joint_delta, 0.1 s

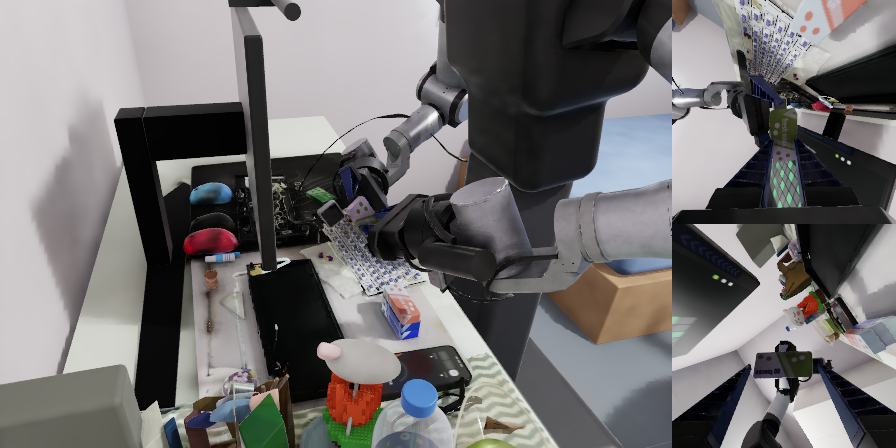R joints 2 -19 25 -86 -129 55 -89, 267 46 156, 39 92 8, -50 28 -82, 96. L joints -15 74 -50 -119 145 21 -9, 268 70 165, 21 -87 -45, 83 40 -38, 30. Camera 500 722 574, -22 -83 -51, -97 25 1

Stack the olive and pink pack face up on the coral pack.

R518474482501483530495475 L505517521524512547506470
